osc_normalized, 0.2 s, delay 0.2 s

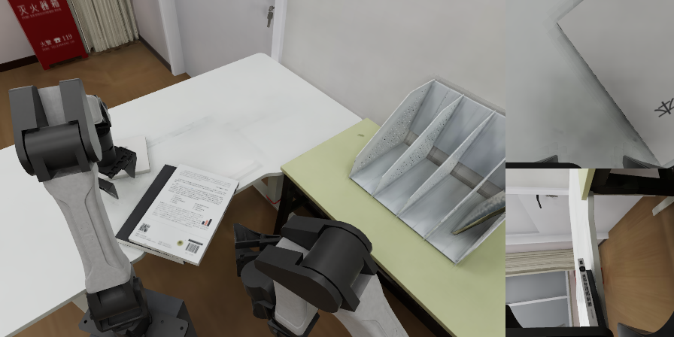R 247 124 34, 90 37 -21, -19 -9 -98, 59. L 312 463 27, 1 17 -98, 100 -6 0, 74. Camera -119 -4 716, 64 17 -75, 27 -96 2

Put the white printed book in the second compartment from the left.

[-0.019, 0.151, -0.051, 0.007, -0.040, 0.025, -0.58, 0.000, 0.000, 0.000, 0.000, 0.000, 0.000, -1.00]
